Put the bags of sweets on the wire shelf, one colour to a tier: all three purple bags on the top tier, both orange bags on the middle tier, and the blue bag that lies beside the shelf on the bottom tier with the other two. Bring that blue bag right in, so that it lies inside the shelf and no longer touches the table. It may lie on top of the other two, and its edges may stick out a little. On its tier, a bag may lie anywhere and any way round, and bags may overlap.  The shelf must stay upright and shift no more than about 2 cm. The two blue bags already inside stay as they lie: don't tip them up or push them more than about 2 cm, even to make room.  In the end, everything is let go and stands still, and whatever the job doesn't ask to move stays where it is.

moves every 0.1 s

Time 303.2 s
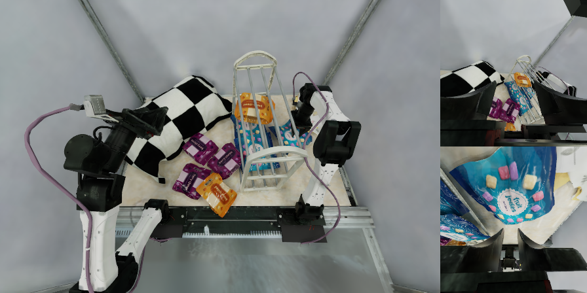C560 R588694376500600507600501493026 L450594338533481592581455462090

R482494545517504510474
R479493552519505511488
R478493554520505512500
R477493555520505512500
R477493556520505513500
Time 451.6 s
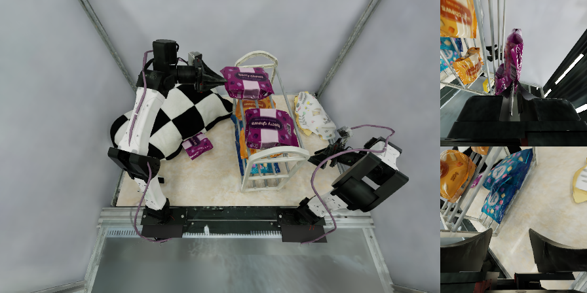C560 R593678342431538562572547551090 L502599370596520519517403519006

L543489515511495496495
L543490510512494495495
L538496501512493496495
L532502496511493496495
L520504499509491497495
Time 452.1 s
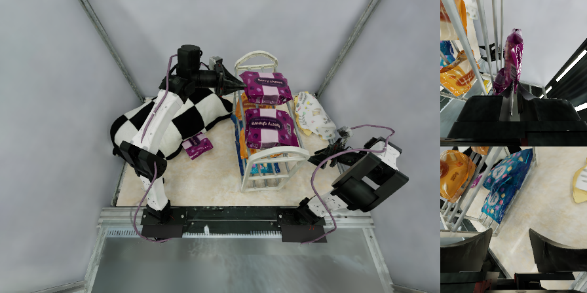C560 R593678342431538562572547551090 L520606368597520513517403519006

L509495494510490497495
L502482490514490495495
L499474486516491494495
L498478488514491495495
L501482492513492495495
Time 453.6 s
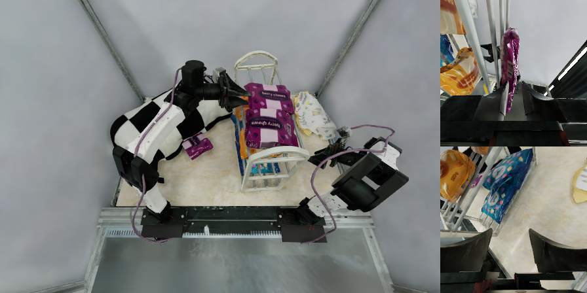C560 R593678342431538562572547551090 L522611362598516515514402514030

L500498506504491501500
L501502507503491501500
L501504509502492502500
L500504509502493501500
L500503510501495501500
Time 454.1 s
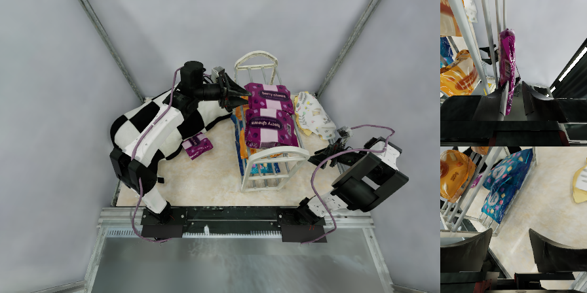C560 R593678342431538562572547551090 L522610361597515519513402512030

L500504507500496501500
L500502504
L500502502
hold
hold
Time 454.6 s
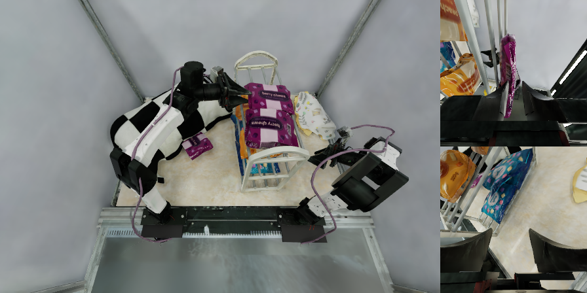C560 R593678342431538562572547551090 L522610363596515523513402512030

hold
L487501495500502500500
L474502490499503501500
L462502487500504501500
L453498486501503501500
L452503485504502504500
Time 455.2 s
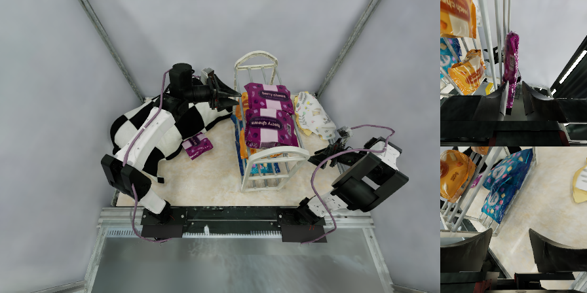C560 R593678342431538562572547551090 L511610361596516524513402511030

L454512484505501507500
L470514487503502507500
L476525487506502512540
L480533486509502516540
L481540485512501521540
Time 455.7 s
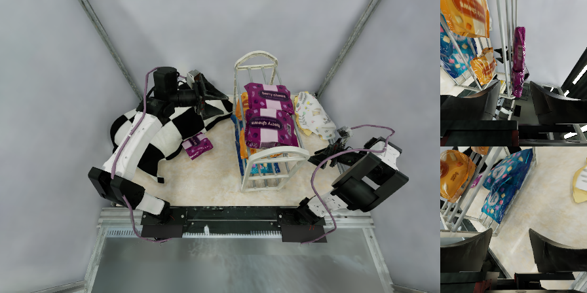C560 R593678342431538562572547551090 L500615357594523526524403501071

L481541486514500523522
L483540488515500525517
L485542490515501526506
L486543491514501527500
L487541490514502527500
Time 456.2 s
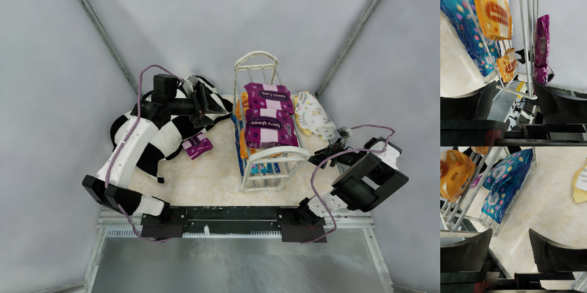C560 R593678342431538562572547551090 L495627353584542534549415483090

L486538490514502528500
L485536491514502528500
L484536492513502528500
L483536493513502528500
L482535494512503529500
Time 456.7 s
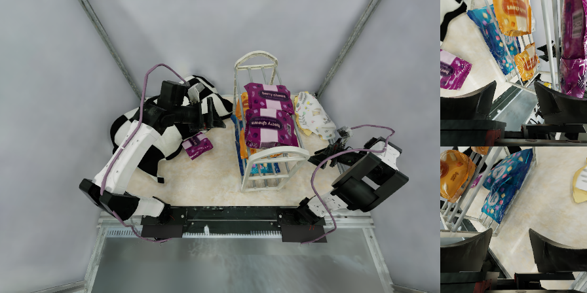C560 R593678342431538562572547551090 L492637350570558541571438467090

L481534495512503529500
L481532496512503529500
L480531496512503529500
L479529496512503529500
L478527496512503529500
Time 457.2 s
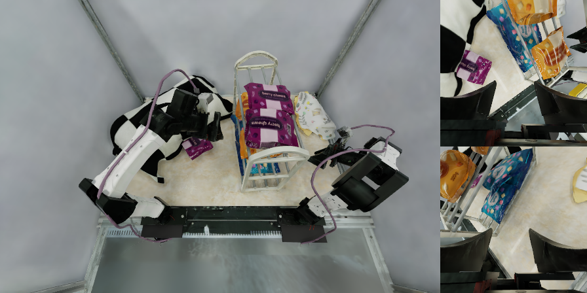C560 R593678342431538562572547551090 L488647347552571548583469455090

L478526497512503529500
L477526498512502529500
L478525498511502530500
L477523499511502530500
L477521500511502530500
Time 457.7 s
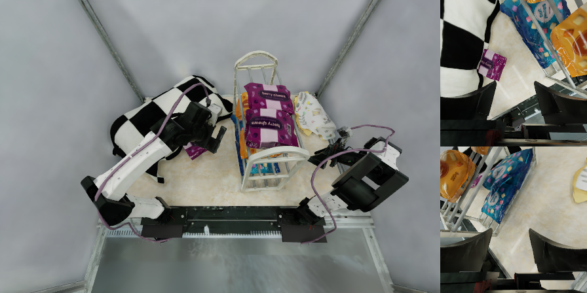C560 R593678342431538562572547551090 L484655345533576556585503447090

L477522500512502530500
L476522500511502530500
L477521500512502530500
L478517502513502529500
L480517503513502529500
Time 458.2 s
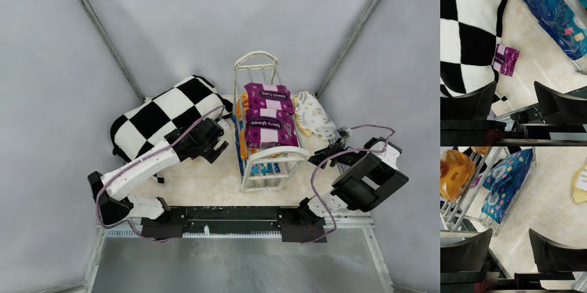C560 R593678342431538562572547551090 L479664343511576564575536444090

L482516505514503528500
L484516507515503528500
L487522509514503526500
L490524510512502524500
L492521511510501519500
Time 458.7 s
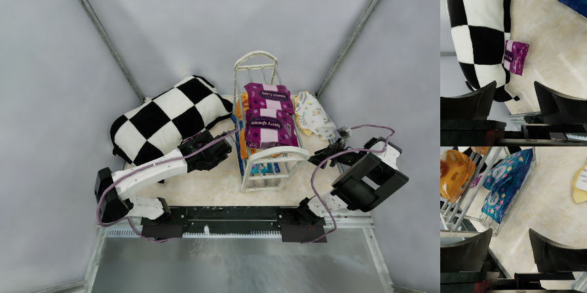C560 R593678342431538562572547551090 L474672343496568573557562446090

L493518511507500513500
L493514510504499509500
L494512509503498507500
L494512507501498506500
L493514506501498506500
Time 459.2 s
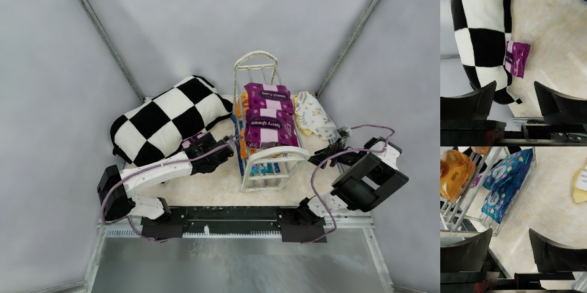C560 R593678342431538562572547551090 L474676345494565576552567447090

L491515505500498507500
L491515505500498507500
L491514506500497506500
L492511505500497506500
L492509504500497505500
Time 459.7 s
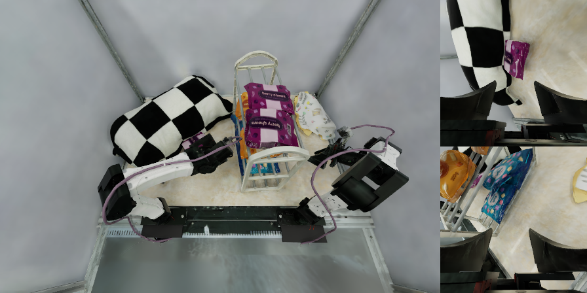C560 R593678342431538562572547551090 L473680346493565576551568447090

L493507503500498505500
L493506503500498505500
L492506503500498505500
L492506503500498505500
L493505502500498505500
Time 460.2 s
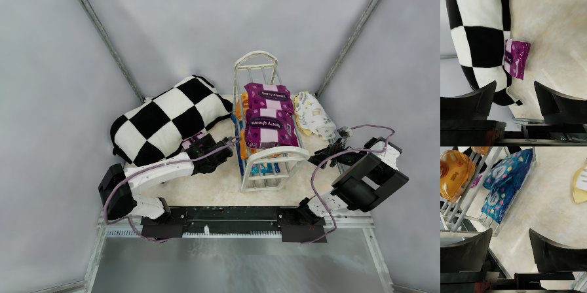C560 R593678342431538562572547551090 L472681346491565575550568447090

L495504501500498504500
L498501500
hold
L499499499
hold
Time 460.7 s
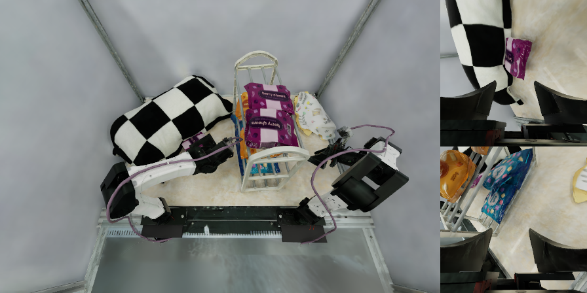C560 R593678342431538562572547551090 L472682347488564576549570448090

hold
hold
hold
hold
L502499500
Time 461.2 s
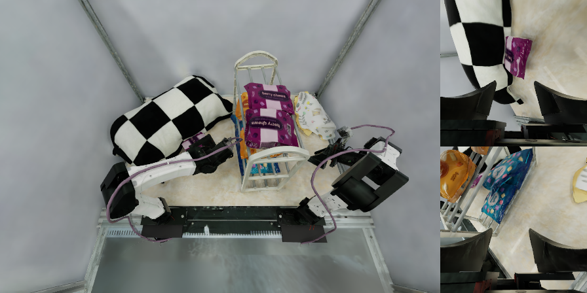C560 R593678342431538562572547551090 L471682346488565575549570448090

L502498500
L496503500505501505500
L491507499511502511500
L490519504511503515500
L492529509509505516500
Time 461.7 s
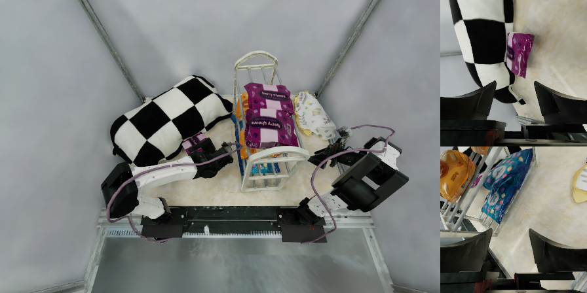C560 R593678342431538562572547551090 L468684346483560578543576451090

L493527523507504511500
L493523531505503505500
L491516534504501501500
L494513533504501499500
L500511521502503499500
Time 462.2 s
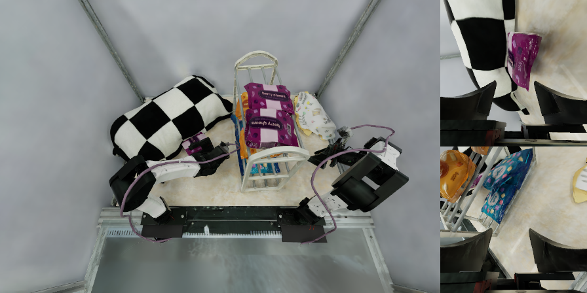C560 R593678342431538562572547551090 L463693354477554581535582455090

L502512516500504500500
L502512513499504499500
L497513513499503499500
L494513511498502500500
L496511507498503500500
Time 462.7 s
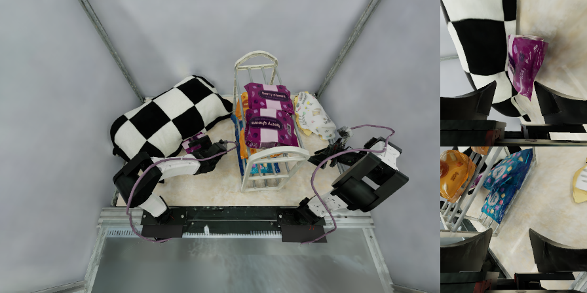C560 R593678342431538562572547551090 L461697360476553581534583456090

L500509502498503499479
L502508498498503499479
L504507495498502499463
L505505493499502499477
L505505494499502499484
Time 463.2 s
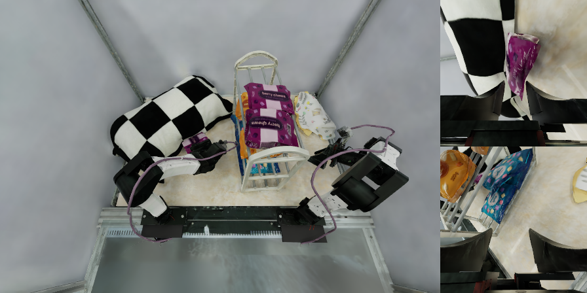C560 R593678342431538562572547551090 L461698359477554581534583455048

L506504493499502500460
L506504492499502500460
L504503494499501500464
L503503496499501499486
L502503498500500498486
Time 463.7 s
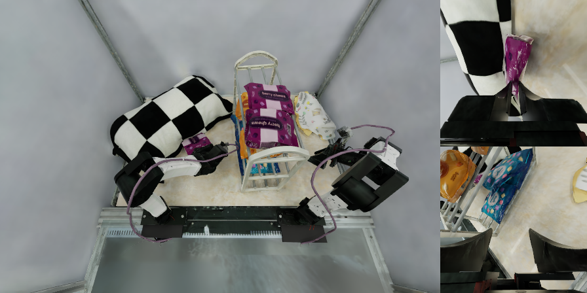C560 R593678342431538562572547551090 L462698358477554581532583454014

L502503498500500498486
L502503499
L503502499
L502502499
L502502499
L502502499
L502502499
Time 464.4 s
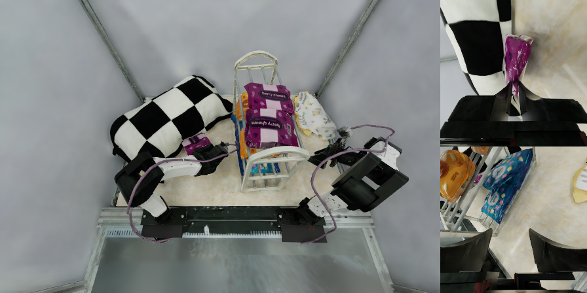C560 R593678342431538562572547551090 L462698358477554581532583454014

L502502499
L502502499
L502502499
L502502499
L502502500
L502502500
L501502500
L501502500
L501502500
hold
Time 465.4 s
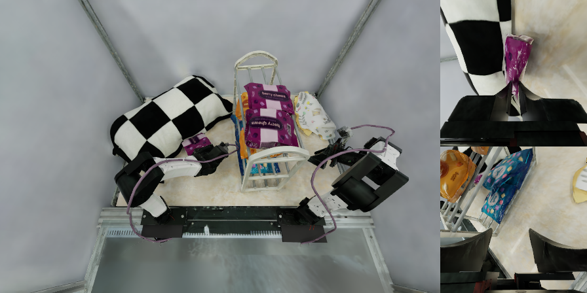C560 R593678342431538562572547551090 L463698357477553581533583455014

hold
L498501488499499499490
L495500476498497500490
L495496463498497501490
L494493454497497501490
L490483453498497504490
L485475454500496506490
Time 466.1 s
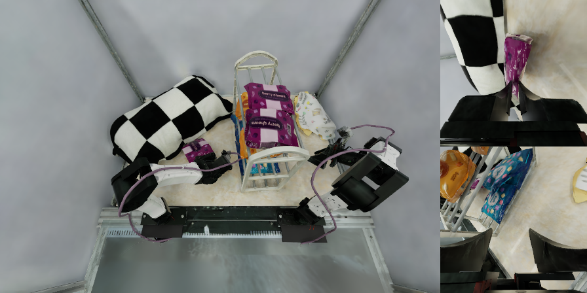C560 R593678342431538562572547551090 L465698344479556580533581452014

L484457463505497509490
L485438472511498511490
L485419488516499513490
L485425501517499513490
L479417511520499516490
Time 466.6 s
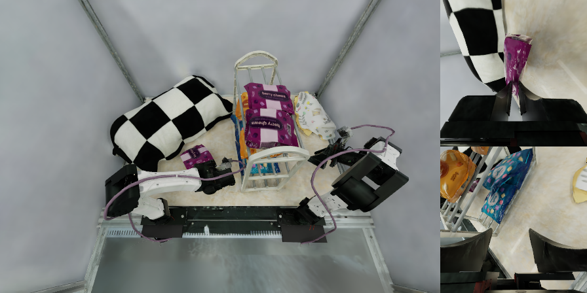C560 R593678342431538562572547551090 L466688332479558579533580450014

L477432513519499517490
L478421515520500518490
L482430515520501515490
L483417516521502515490
L483427515520502514490
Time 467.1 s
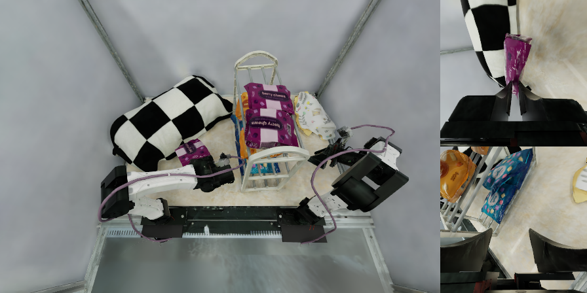C560 R593678342431538562572547551090 L463676333476554581530583453014

L484417515519505515490
L485428515518504515490
L485418515517506516490
L485428514517505515490
L486419515515509514490
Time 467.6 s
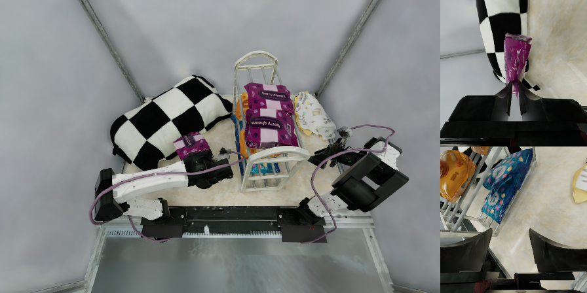C560 R593678342431538562572547551090 L464664334481551584527585454014

L484430514515507513490
L486419515514510511490
L489419517511514507490
L490430516511512507490
L492431516509515503490
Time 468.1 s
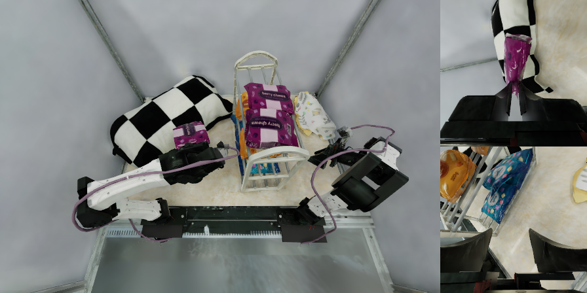C560 R593678342431538562572547551090 L464648337495550587520586452014

L494437516507519502490
L497436518505523500490
L498434519507525496490
L500433518508527494490
L503436517510529494490
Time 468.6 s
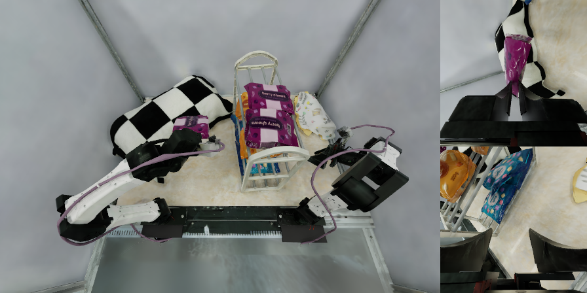C560 R593678342431538562572547551090 L463637341520555581510581442014

L507436517511531493490
L509435515514532492490
L511432514516533490490
L512429512519533488490
L513426511521534487490
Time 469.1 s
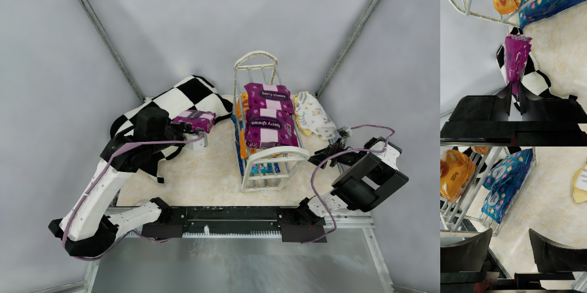C560 R593678342431538562572547551090 L462630346548556568502577436014

L514426510523534487490
L515428510524534488490
L515432509525535489490
L514435506525535490490
L513436503526534489490
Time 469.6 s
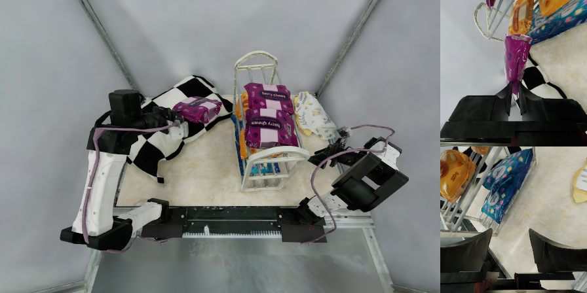C560 R593678342431538562572547551090 L462620353573542555498581441014

L512439500527534489490
L511442497527534488490
L510445496527533488490
L509452495525527490490
L508458492522522492490
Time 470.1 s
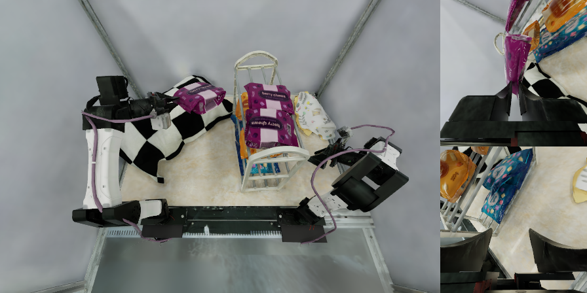C560 R593678342431538562572547551090 L462611359590524537496587451014

L507463490520517493490
L505465491518514494490
L503467493517512494490
L502469493516510495490
L502471491515508496490
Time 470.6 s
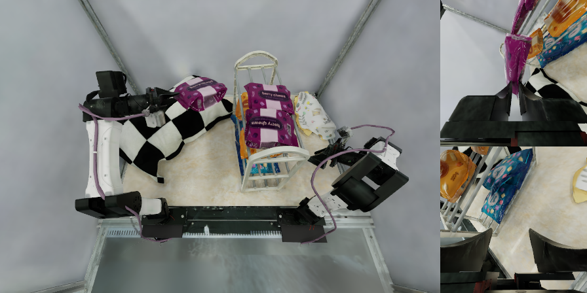C560 R593678342431538562572547551090 L462608361594518530497590456013

L503473488514507497490
L504473487513507497490
L504474487513506498490
L503474488513506498490
L503477489512505498490
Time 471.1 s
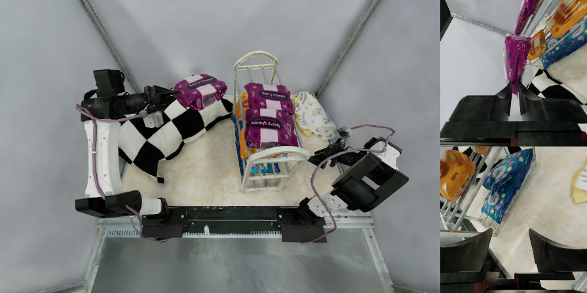C560 R593678342431538562572547551090 L462604360595514528497593463013

L503484491508504498490
L502493495504502499490
L501496497
L500497498
L500498498
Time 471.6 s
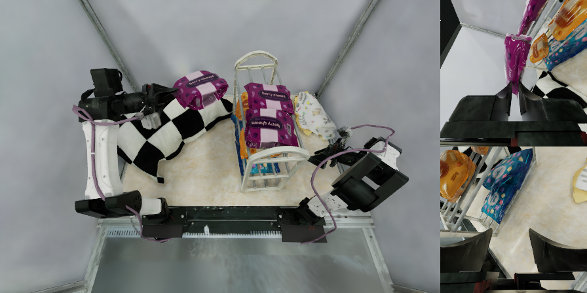C560 R593678342431538562572547551090 L463602358596512525497594467013

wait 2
L499503502
L499505504
L499505504
L499505504
L499505504
L508502513498501501490
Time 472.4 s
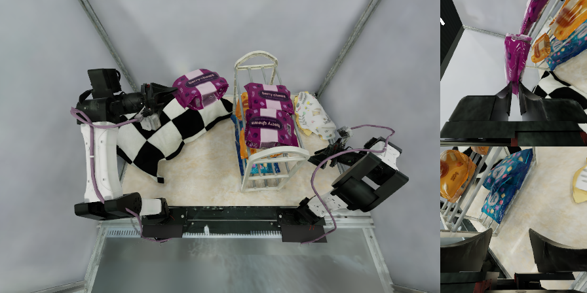C560 R593678342431538562572547551090 L463600357596511526497595470013

L517500522498502502490
L528496529498504502490
L534491531500505502490
L534487530502504502490
L533485529503502502490
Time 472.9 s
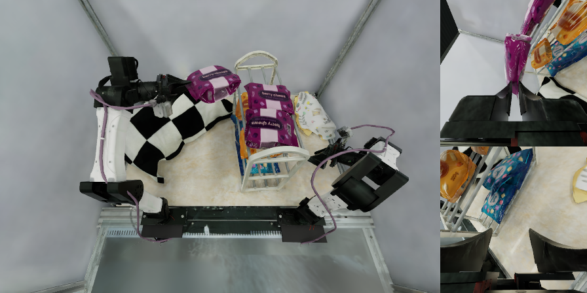C560 R593678342431538562572547551090 L474601367598513516493594466013

L534485529504501501490
L535486529504501500490
L535487529504500500490
L535485530504500499490
L535485530505499499490
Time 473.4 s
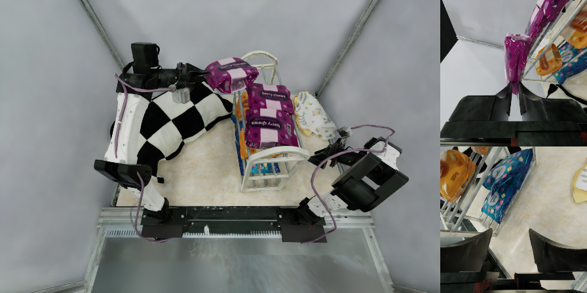C560 R593678342431538562572547551090 L489599376599512508491594466013

L535485530505499498490
L536485529506498497490
L537485529506498497490
L537487528507497496490
L537486528508497495490
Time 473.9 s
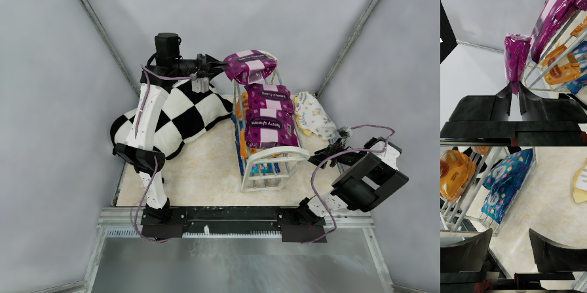C560 R593678342431538562572547551090 L504599385600509502492594467013

L536490527509496494490
L536489527511496494490
L532496525511495494490
L527500523510495495490
L516496517509494495490
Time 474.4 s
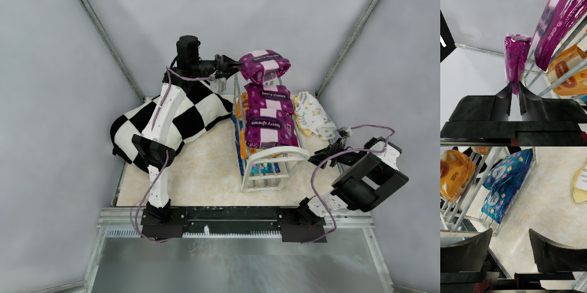C560 R593678342431538562572547551090 L518604392600505499494595471013

L510501515508494496490
L507507514506493498490
L505508511505493498490
L503498506506493498490
L501488501508493497490
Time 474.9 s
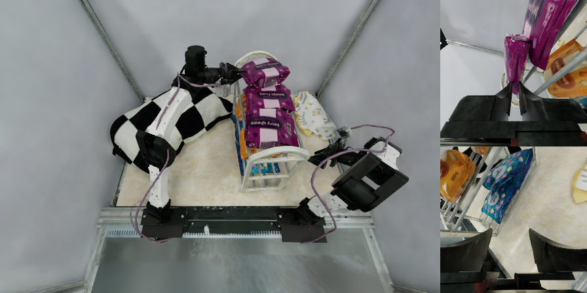C560 R593678342431538562572547551090 L521615396600506499494595469013

L500483497508494497490
L499485496507494498490
L500488497505494499490
L500492498503494499490
L500495498502494500490
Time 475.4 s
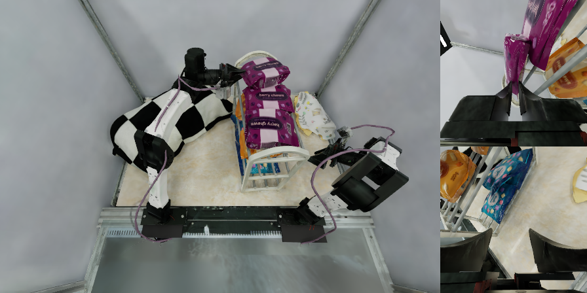C560 R593678342431538562572547551090 L520615396600504500496596472013

L500496498502494500490
L500496498501495500526
L500496499501495501526
L501496499500495501524
L500496499500495501500
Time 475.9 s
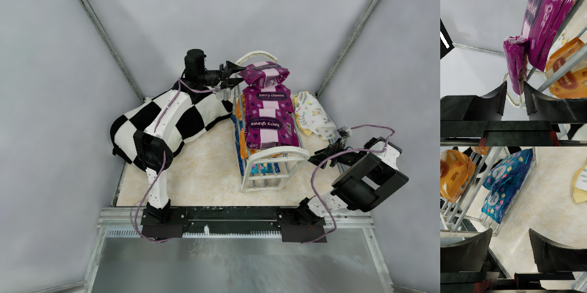C560 R593678342431538562572547551090 L521615395600503500497596474038

L499496500500494501500
L499496501499494501500
L499497502499494501500
L499501504499495501500
L499506506498496502500
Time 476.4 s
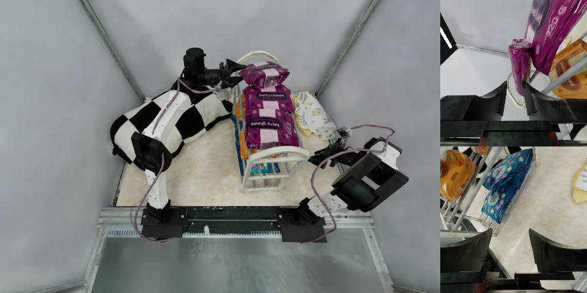C560 R593678342431538562572547551090 L521612394600503502498597476038

L499509506497497502500
L499507504497498501500
L500505502
L500504501
hold
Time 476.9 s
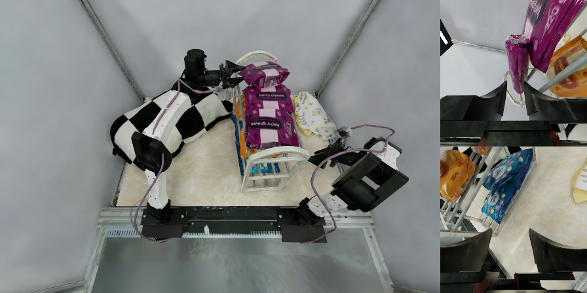C560 R593678342431538562572547551090 L520614395600505505497596473038

hold
hold
L488499498500502500500
L476499496501503500500
L464501494500503500500
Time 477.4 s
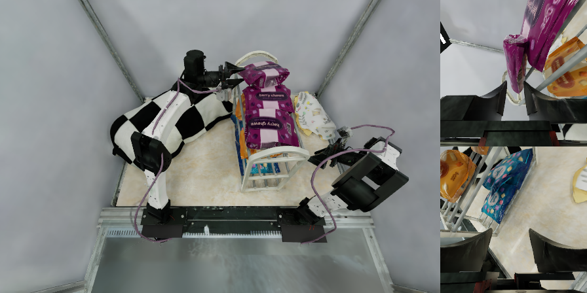C560 R593678342431538562572547551090 L518616395600505504496596471038

L453499494
L452491492503502499500
L455486489504504499500
L462483485504504499500
L468487483502505500500
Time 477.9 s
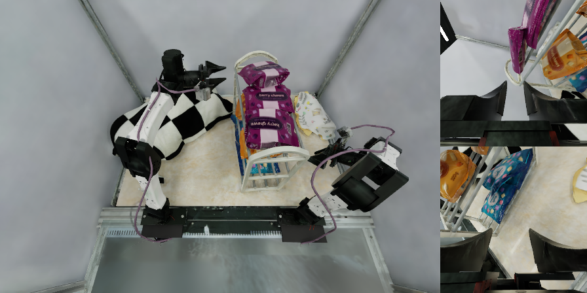C560 R593678342431538562572547551090 L500613394600504506497596472038

L473491483500504500500
L483495486499504501500
L479492487500503500540
L473487486500501500540
L476486488501501500540
